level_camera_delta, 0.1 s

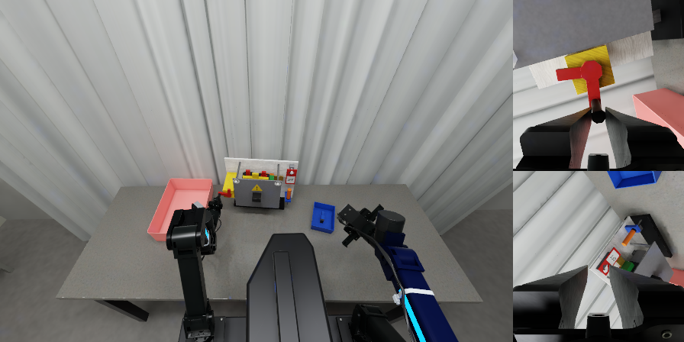R 321 655 413, -14 50 85, -67 58 -46, 25. L -186 789 586, 9 14 99, -27 96 -11, 16. Camera 996, -1 72 70, 100 1 0

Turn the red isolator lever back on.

R500500500500500500501 L503490500503503523497
